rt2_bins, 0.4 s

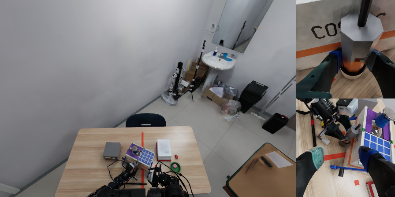R 177 -48 203, 40 78 -49, 90 -23 37, 49. L 278 49 62, 68 -61 -41, -67 -74 -3, 30. Camera -86 -20 1222, 70 -3 -71, -3 -100 2

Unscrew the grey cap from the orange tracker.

0 133 137 122 128 128 128 119 108 113 160 140 101 106 255
